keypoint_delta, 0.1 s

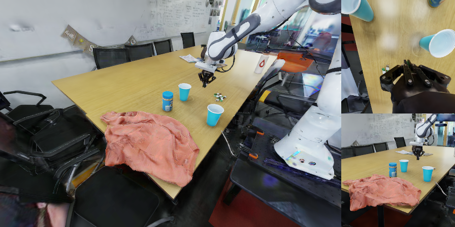R 266 423 888, -2 100 1, -79 -3 61, 8. Camera 565, 2 61 79, 100 -4 0

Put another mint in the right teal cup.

R448491514498500500513501492
